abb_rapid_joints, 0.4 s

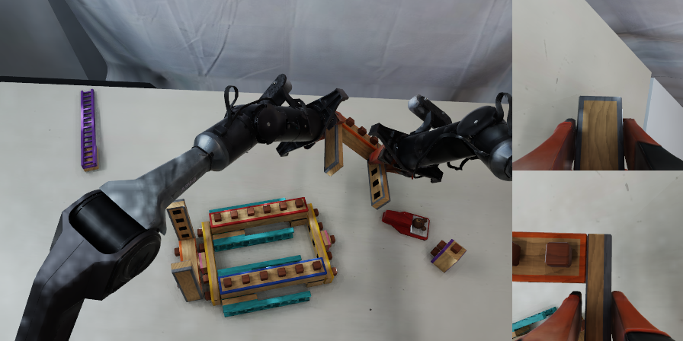R joints -4 114 -78 40 50 -9, 448 -227 122, 33 45 -83, -24 -81 -53, 15. L joints -28 135 -115 -32 25 -40, 492 -126 173, 51 -64 -58, 19 -57 80, 31. Camera -7 -9 758, 55 3 -83, 5 -100 0
T_ROB_R: MoveAbsJ [-4.1,113.6,-78.3,40.4,49.5,-9.1], vmax, fine, tool0;
T_ROB_R: g_MoveTo 15.5;
T_ROB_L: MoveAbsJ [-28.5,135.3,-115.5,-32.4,25.4,-40.3], vmax, fine, tool0;
T_ROB_L: g_MoveTo 30.9;

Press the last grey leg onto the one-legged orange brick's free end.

T_ROB_R: MoveAbsJ [-4.2,113.1,-77.8,40.1,48.7,-9.5], vmax, fine, tool0;
T_ROB_R: g_MoveTo 0.0;
T_ROB_L: MoveAbsJ [-28.6,134.8,-114.6,-32.9,24.0,-40.0], vmax, fine, tool0;
T_ROB_L: g_MoveTo 0.0;
